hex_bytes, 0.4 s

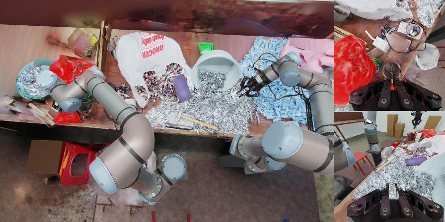R 410 1044 390, -58 76 -28, -44 0 90, 20. L -488 1040 338, 0 100 0, 44 0 -90, 6. Camera 1208, 0 96 27, 100 0 0

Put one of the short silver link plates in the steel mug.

800800800800800800C5E808801934800800800F42
